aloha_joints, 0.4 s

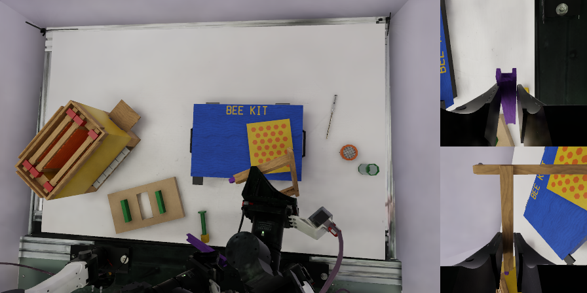R joints 36 60 69 -46 37 99, 298 -194 300, 86 -14 -48, -50 -18 -84, 13. L joints -83 90 75 -34 -4 16, 78 -97 173, 16 -64 -75, -97 3 -23, 20. Camera 327 -194 896, 5 13 -99, 4 -99 -13
[-1.446, 1.574, 1.316, -0.587, -0.066, 0.275, 0.19, 0.621, 1.048, 1.210, -0.806, 0.646, 1.736, 0.13]

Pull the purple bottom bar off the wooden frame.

[-1.390, 1.786, 1.501, -0.799, 0.062, 0.649, 0.00, 0.622, 1.048, 1.210, -0.808, 0.646, 1.736, 0.00]
